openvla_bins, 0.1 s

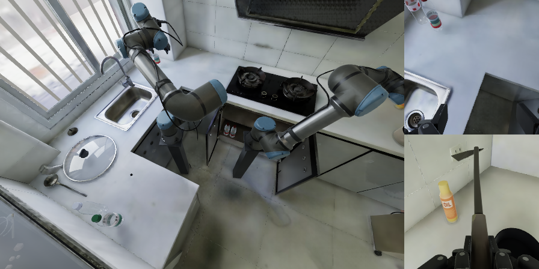R 1291 -229 854, 82 13 55, 19 85 -48, 24. L -265 -524 980, 4 3 100, 100 5 -4, 87. Camera 977, -3 -52 -85

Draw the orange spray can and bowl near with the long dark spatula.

143 118 138 128 129 125 0 128 128 128 128 128 128 254
